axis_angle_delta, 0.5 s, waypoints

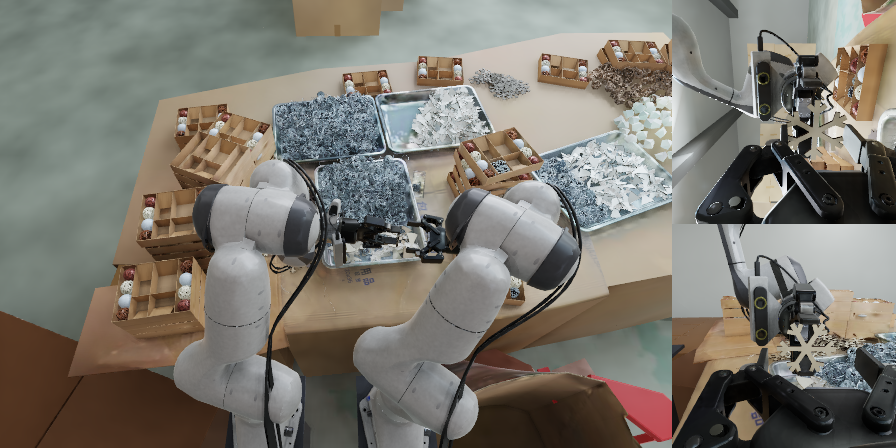R 426 -223 175, 14 99 1, 99 -14 0, 88. L 430 -194 172, -14 -99 0, -1 0 -100, 60. Camera -154 -38 1142, 54 2 -84, 0 -100 -2

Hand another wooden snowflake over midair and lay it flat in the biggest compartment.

right position: 0.2 2.2 -0.2; rotation: 0.14 -0.49 -0.86 0.9
left position: 0.0 0.0 0.1; rotation: 0.41 -0.33 0.85 0.1; gripper: 1.9
